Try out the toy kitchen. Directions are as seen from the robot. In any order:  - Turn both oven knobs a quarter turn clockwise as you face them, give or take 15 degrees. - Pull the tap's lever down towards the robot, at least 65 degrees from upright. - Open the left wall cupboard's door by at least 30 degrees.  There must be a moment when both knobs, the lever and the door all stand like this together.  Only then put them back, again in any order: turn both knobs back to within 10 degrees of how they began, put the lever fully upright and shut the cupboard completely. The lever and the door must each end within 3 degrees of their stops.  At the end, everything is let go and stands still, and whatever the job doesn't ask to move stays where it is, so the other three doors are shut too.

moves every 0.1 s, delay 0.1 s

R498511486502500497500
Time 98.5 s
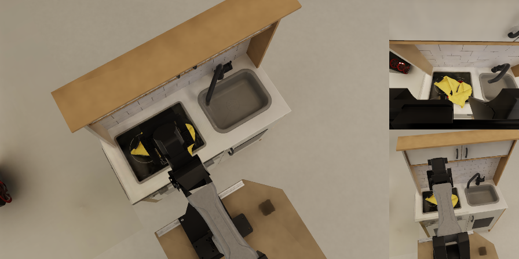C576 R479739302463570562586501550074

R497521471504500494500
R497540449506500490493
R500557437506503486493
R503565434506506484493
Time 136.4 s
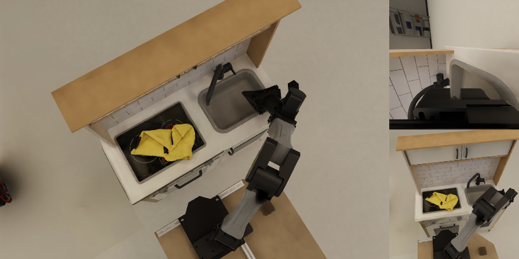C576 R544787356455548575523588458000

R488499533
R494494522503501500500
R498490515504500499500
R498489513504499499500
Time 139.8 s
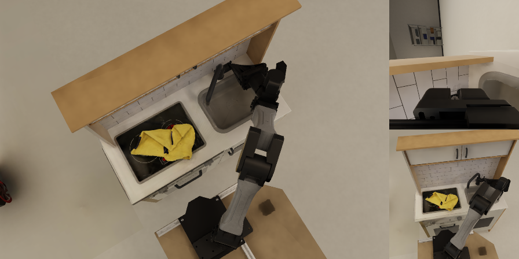C576 R534778377461533586512594469000

R495497504
R495497504
R495497504
R496497504
R496497504
R495497504
R495497504
R496497504
R496497504
R496497504
R495497504
R503495491
R510494479
R519489457501498491500
R525481439503493483500
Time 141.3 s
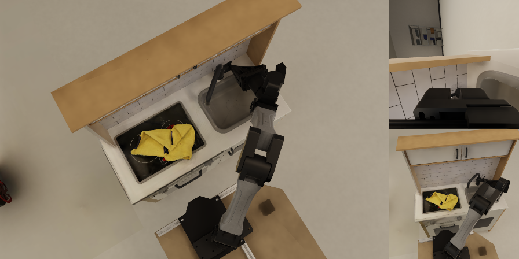C576 R533780374462534586512594468000

R532466427510486471514
R532459423515481464506
R514466416517475461511
R498477412517471461500
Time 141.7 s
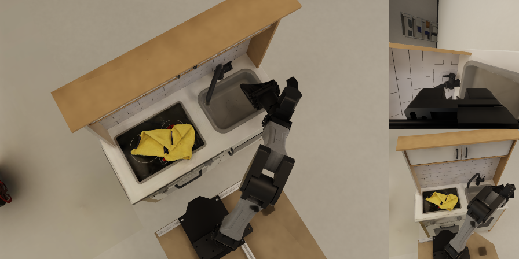C576 R543774353462542582535589470007

R483489410516469463521
R476495412516468465512
R474497413516469467521
R475498415517469468512
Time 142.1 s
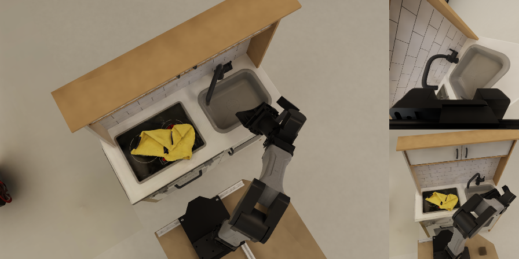C576 R537771325453549573566575492031

R476505419517469470519
R476513423517469472510
R478535440513471480512
R479552455509473487500
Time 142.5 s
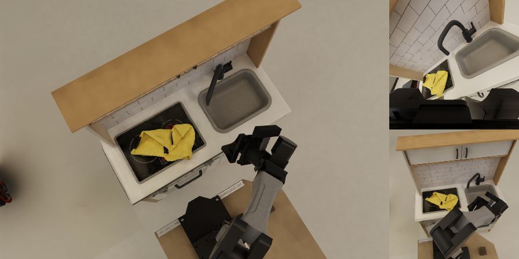C576 R527772299445555563580556521054

R483559471504479495500
R484559480500483501500
R488537487501489502500
R489516489502493502500
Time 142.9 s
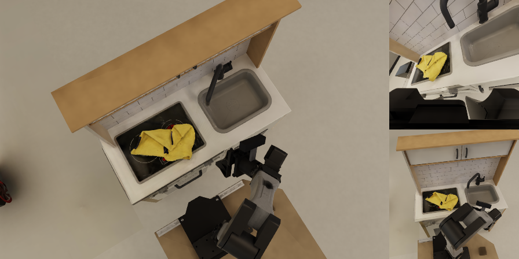C576 R524790292437557552577552537057

R491502491503496501500
R492500492502497501500
R493501491
R493501492
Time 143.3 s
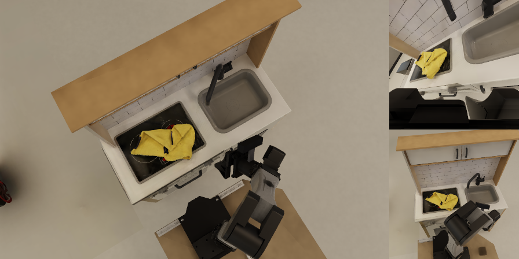C576 R523792291435556551576551541057

R494500493
R496499495
R498498498
R499498500
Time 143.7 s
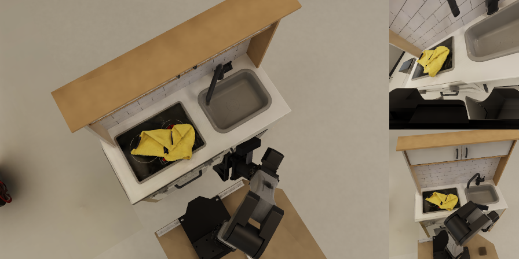C576 R522793289433556550574552542057

hold
hold
hold
hold
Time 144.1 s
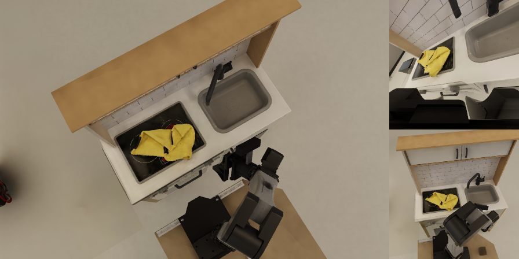C576 R522792289433555550574552542057

R493513500496502509500
R486526500492503518500
R479531499488504524500
R475527497487504525500
R477517501491503520500
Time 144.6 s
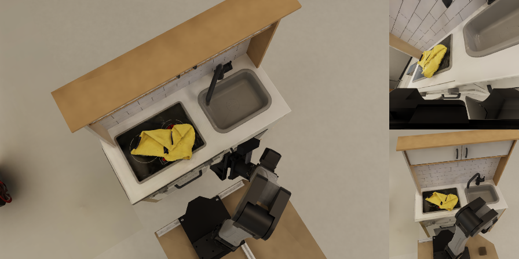C576 R519800290427548549567563539057

R480513500491503516500
R486506499493502511500
R493501499494502507500
R497500500496502504468
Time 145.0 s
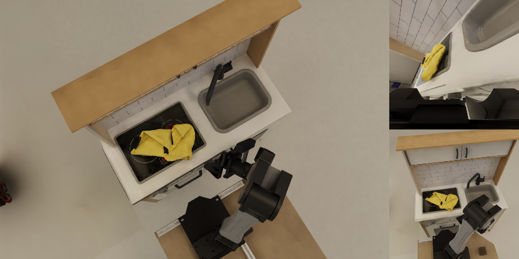C576 R514804291422541548559573535057

R499502500498501502468
R500503500502501495482
R499502500506501489493
R500503500513501476493
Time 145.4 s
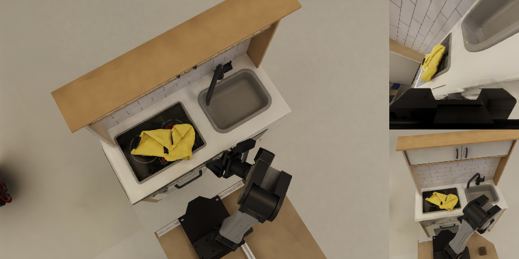C576 R514804291424541550561571535034

R502504501517500467493
R502504501518500463490
R503504502518501462490
R503504502515501469490
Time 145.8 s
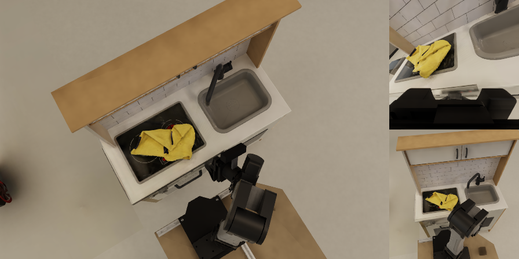C576 R513804291441554560581536547034

R504504502511501475490
R503504502506501485490
R503504502502501491490
R503504502500501496525
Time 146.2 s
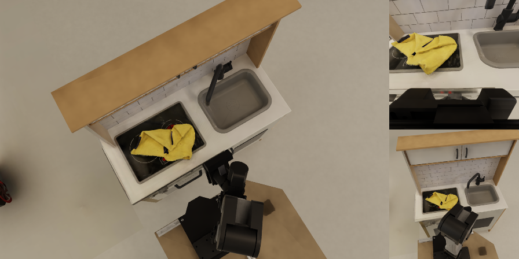C576 R513804291455558568586508550034

R503504502499501497525
R505504502497501503518
R508504502494501507500
R506502503489501517500
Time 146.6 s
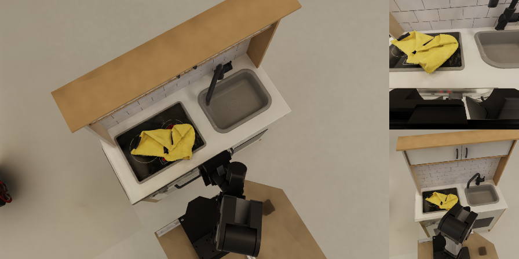C576 R513805290455560566586510550058

R504497509489500524500
R501494512489500530500
R498493511488499533500
R497492510488499534500
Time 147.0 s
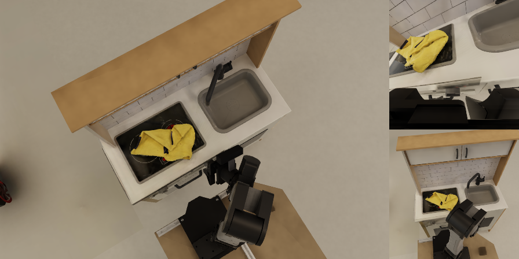C576 R514808289442560556582540542058

R498491512490499534500
R500491513494500527500
R501492513498500521500
R502493511501500513491
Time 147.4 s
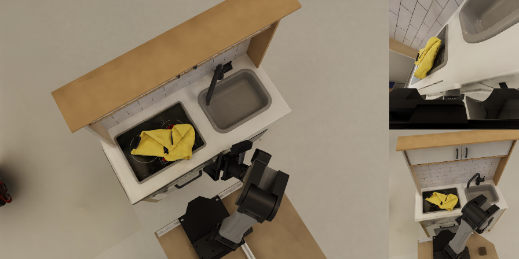C576 R513807289424547546563571532058

R504495509502501508491
R506497508503502504476
R507499507502502502478
R506499506505502494488
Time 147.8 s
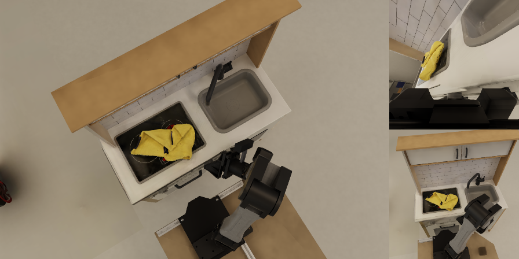C576 R512805290421541545557575533036

R506499506509502487492
R505498505516502474492
R506497505521501464492
R507497505523502460490
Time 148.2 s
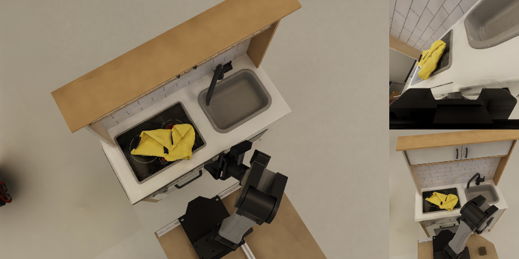C576 R512806290428547551569561540034

R507497505523502461490
R506496504519502469490
R505495504514502475490
R504495503509502485490
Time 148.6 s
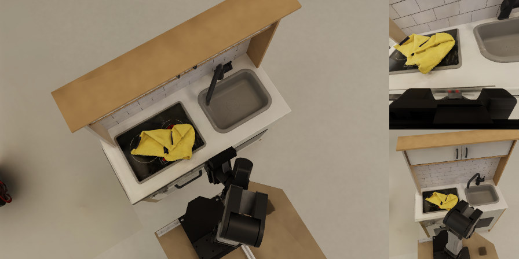C576 R513806291451559564585518550034

R504495503506502492490
R503495503504502497524
R503495502503501499524
R502495502503501499518
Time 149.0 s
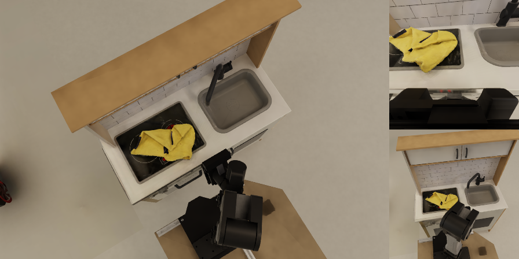C576 R513806291456560567586507550049

R502497501
hold
hold
hold
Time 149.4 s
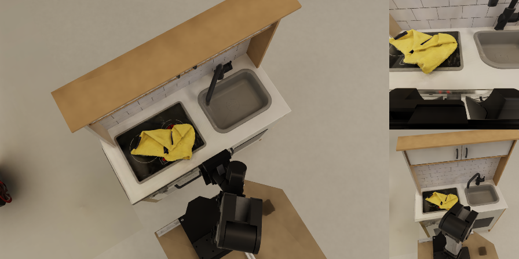C576 R513805291456559568586506550058

hold
R503490500502501500500
R506481500505501500500
R506470496507500501500
R505465491507499503500
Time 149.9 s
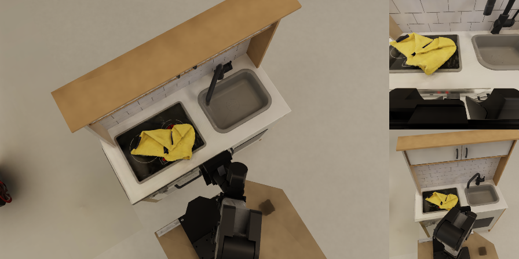C576 R515801291458558570587504549058

R489465484505498502500
R475468480503497501500
R461479476499498500500
R457490473495502499500
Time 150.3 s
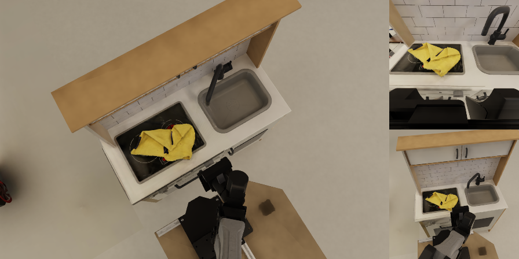C576 R510789285455554571585501553058

R461502472492507497500
R469510473490512496500
R475512477494515496500
R477511479497516496500
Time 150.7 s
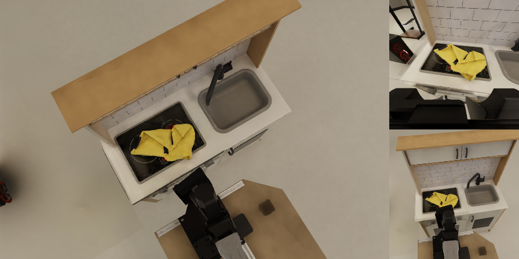C576 R492787274449558564579501562058

R475512481502516498500
R471514483505516499500
R476522489505516500500
R482529495503516499500
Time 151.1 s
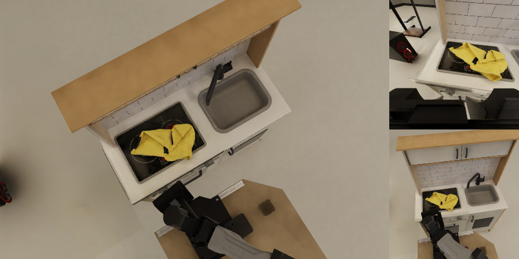C576 R477791264451557565579499561058

R493531504500514498500
R498532508497510497500
R498525510497506499500
R499523508496503498500
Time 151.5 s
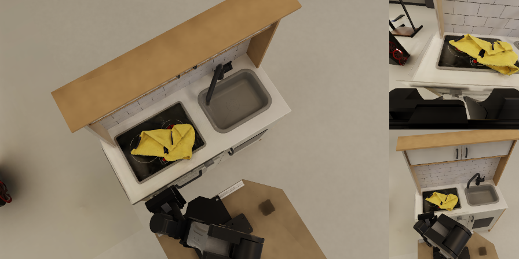C576 R473801265459557571585497552058

R498514505497501499500
R497507501497499499500
R495502500
R495502500
